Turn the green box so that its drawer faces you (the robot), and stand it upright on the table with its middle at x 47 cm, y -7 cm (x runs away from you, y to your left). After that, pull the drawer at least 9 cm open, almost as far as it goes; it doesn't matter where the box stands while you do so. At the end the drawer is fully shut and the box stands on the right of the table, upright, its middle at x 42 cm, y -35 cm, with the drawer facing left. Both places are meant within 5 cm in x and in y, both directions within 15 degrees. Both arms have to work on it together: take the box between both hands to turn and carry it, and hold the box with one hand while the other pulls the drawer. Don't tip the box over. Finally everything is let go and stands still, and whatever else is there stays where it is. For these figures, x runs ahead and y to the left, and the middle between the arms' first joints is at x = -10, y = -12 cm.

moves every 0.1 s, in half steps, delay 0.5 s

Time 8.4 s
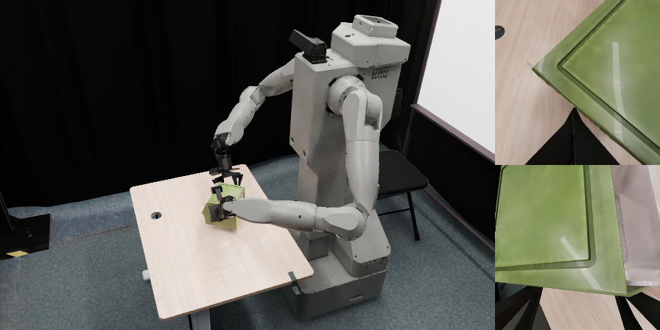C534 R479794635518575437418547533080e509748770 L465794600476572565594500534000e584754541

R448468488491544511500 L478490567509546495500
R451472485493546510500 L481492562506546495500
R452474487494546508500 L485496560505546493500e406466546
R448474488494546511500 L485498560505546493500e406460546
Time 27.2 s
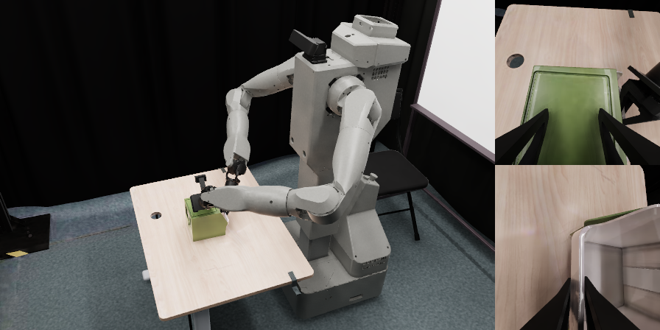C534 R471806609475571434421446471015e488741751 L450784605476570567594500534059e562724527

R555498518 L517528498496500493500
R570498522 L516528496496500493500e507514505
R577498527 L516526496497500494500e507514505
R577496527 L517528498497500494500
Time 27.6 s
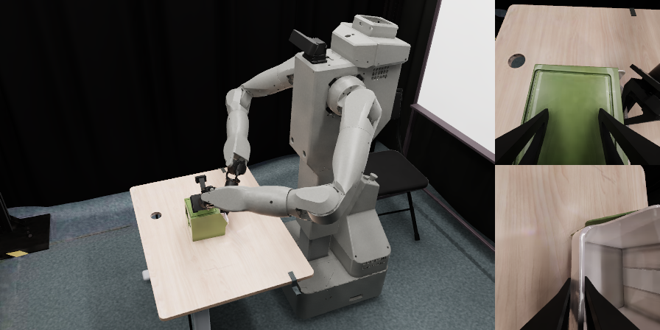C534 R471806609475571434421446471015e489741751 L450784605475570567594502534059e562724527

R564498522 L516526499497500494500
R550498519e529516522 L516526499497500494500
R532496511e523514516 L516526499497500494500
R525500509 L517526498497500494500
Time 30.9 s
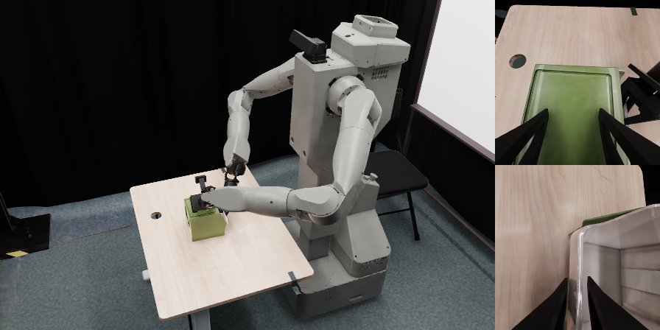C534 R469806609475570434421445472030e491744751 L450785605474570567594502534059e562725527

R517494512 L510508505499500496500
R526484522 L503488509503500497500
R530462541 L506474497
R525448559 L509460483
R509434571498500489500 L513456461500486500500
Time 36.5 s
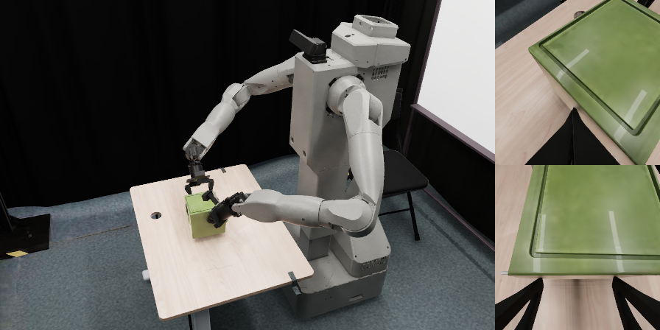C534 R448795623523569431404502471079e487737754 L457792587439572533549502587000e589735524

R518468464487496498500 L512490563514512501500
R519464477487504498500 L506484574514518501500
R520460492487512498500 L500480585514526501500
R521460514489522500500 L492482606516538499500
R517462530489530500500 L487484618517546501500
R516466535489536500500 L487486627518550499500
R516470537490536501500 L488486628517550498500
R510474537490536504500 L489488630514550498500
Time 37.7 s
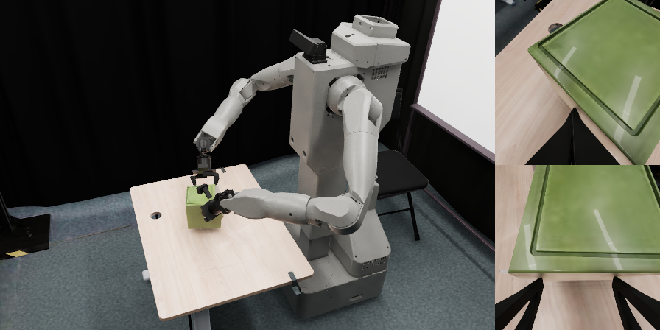C534 R452793634504568427400502496079e497736770 L451791597449572548570502572000e576734527

R496472539491540508500 L502490632513552496500
R498474542491542508500 L506492633513552493500
R491474541493540507500 L508494632512552492500
R482472539493538510500 L506492628512550495500
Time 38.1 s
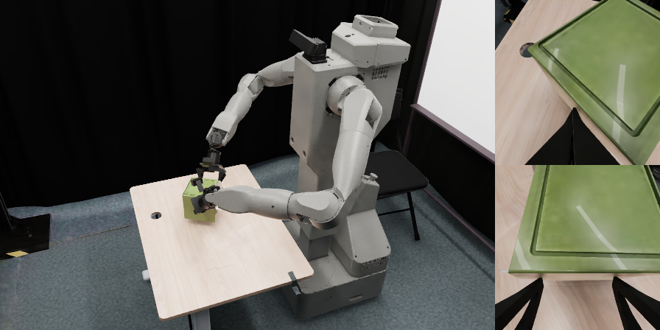C534 R454793646486569429402502521079e507735781 L445791610463572559586501552000e561733532

R476468539492540512500 L505490623510550496500
R477468540493540510500 L510494622509550495500
R476470539494540511500 L511498621507550493500
R472468540495540513500 L511500618506550492500
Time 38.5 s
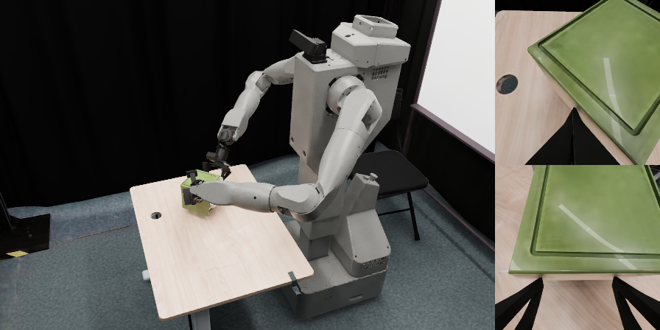C534 R457793656468569435411502546079e516734789 L439791624481571567596500527000e546733542

R469468540492540512500 L513500614505548493500e434504611
R467468523492526512500e520512501 L521500587505534493500e460508581
R464466506495512513500e510512496 L530502559505520493500
R467468511495518513500 L530508559506526492500
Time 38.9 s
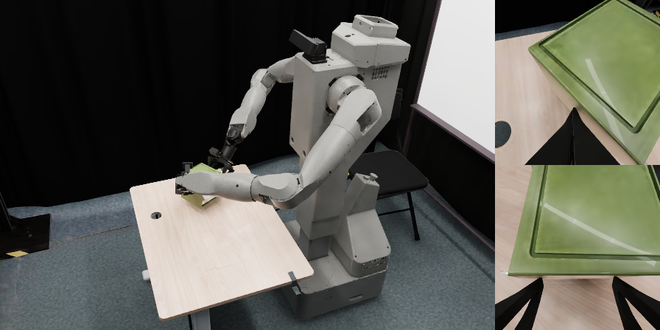C534 R459793666452569446425501567079e523733794 L433790639498570571600501502000e531731556

R464466509494518514500 L532508555506528492500
R462470524495528513500 L521510581502534493500
R462476530495532513500 L518508590503540494500
R461478534495536513500 L515512595502544493500e454488638
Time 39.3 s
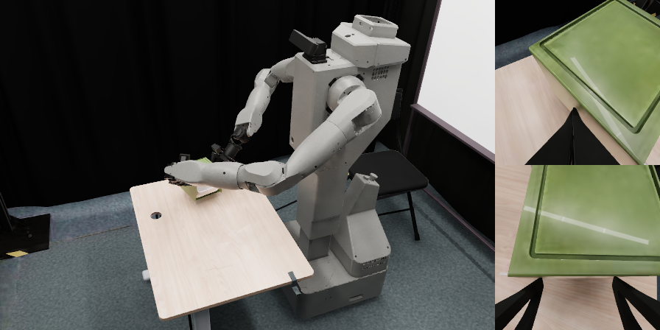C534 R459793673442569456440500580079e527734796 L429789652511571570599501483000e520730571

R459482530498528513500e527530488 L518514584500538494500e464490626
R458480522498522513500e526530487 L522516567500532494500e476492609
R464482511497514514500 L525516545500520494500
R467484506497506511500 L529516531500512494500
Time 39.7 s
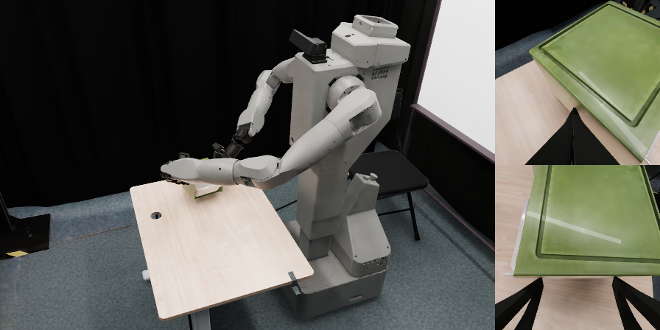C534 R460793675437568463449500586079e531736796 L428791658519570569596501472000e515729581

R470484500495502510500 L525512515500508494500
R476488501495502507500e516518491 L521512511500508494500
R483496502498504504500e523522490 L517512509500506497500
R493506504500504503500 L514512506
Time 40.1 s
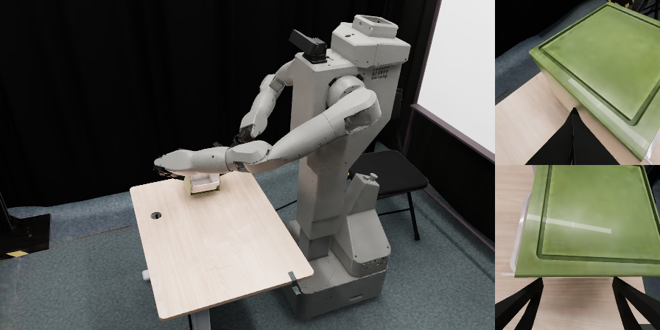C534 R460795680432569473463499593079e536741794 L425793668529570565590502457000e509726600

R511504509 L497510497500504497500
R526502519500502500500 L479506492e486480582
R540474531501498499500e531468534 L461468490500496500500
R554452532500492497500e529444549 L447434478497492503500
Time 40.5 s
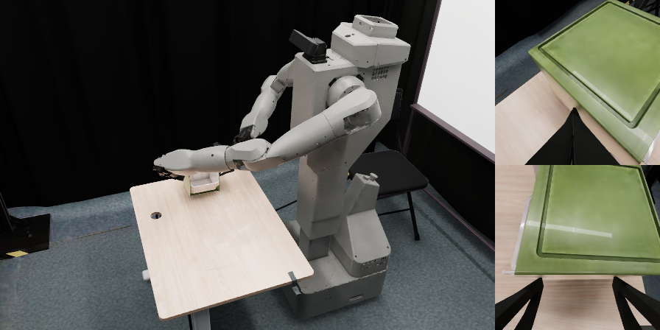C534 R459795680432568472463500593079e538742794 L425794668529571564590502457000e508726603

R554428537500486500500 L449402466500484503500
R551420540501482499500 L459398450499478501500
R537422540501484499500e469360564 L474414440497478500540e504480366
R527420535503484500500e460350556 L481424438497480500540e509480383
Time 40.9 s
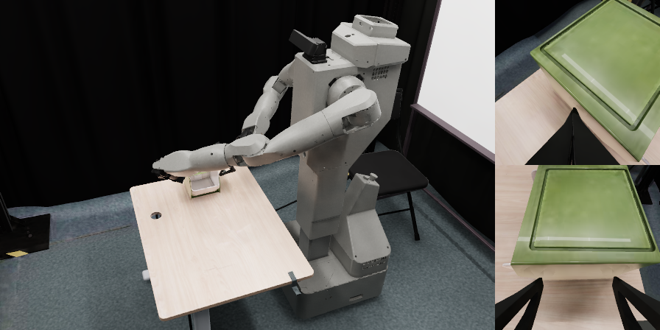C534 R461795682430567473464500593079e541741796 L424796667532570564590500456000e507724609

R523450522501488499500e469392537 L487454457499488501540e507486431
R522482512502492496500e479436519 L492480477499496501540
R514500506 L501498501500500500537
R504504502 L510508510500502500522
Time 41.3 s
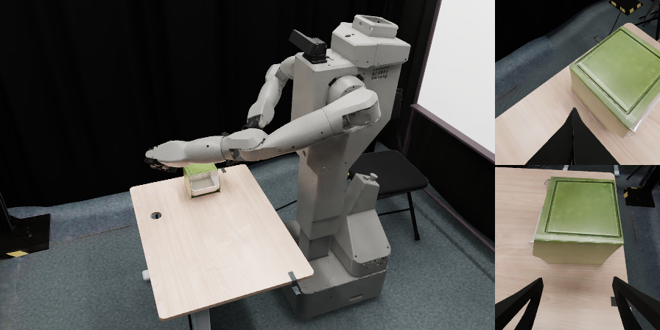C534 R469786687433567469458500591079e542730804 L416781666526570566592501462000e504718607

L507508507500502500508
L503508500
L501504499
hold
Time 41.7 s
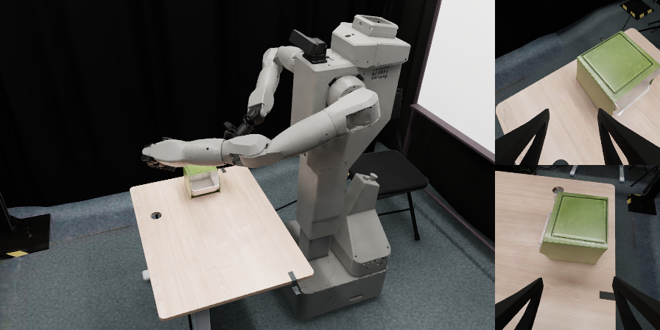C534 R471774691434566464451499587079e537710811 L412771655519571568596501473057e505715591

hold
hold
hold
hold
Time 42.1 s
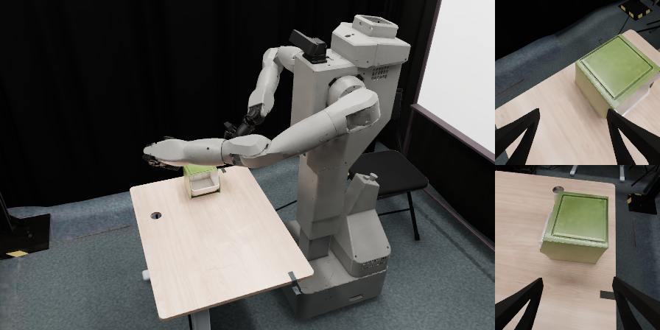C534 R472774691435567464452499587079e537710811 L413771658520570568596501471079e505715592

hold
hold
hold
hold
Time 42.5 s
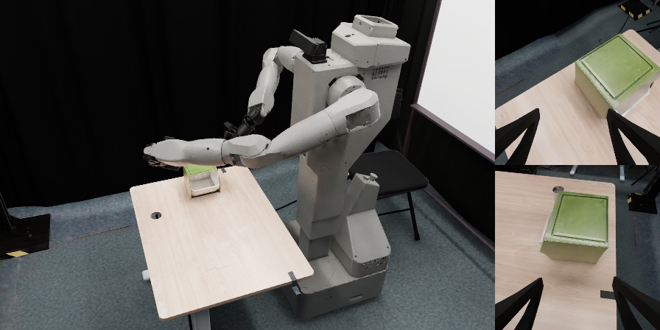C534 R472774691435567464452500588079e537710811 L414771658520570568596501471079e506715592

hold
hold
hold
hold
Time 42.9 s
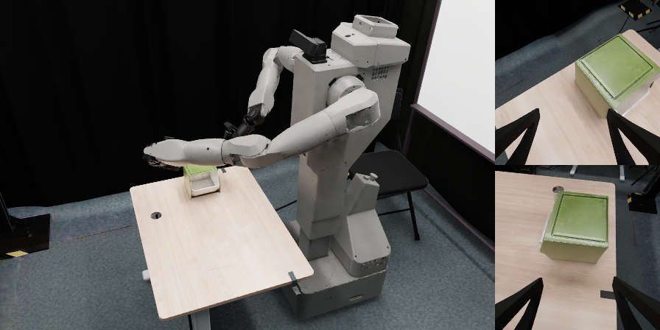C534 R472774691435567464452500588079e537710811 L414771658520570568596501471079e506715592

done
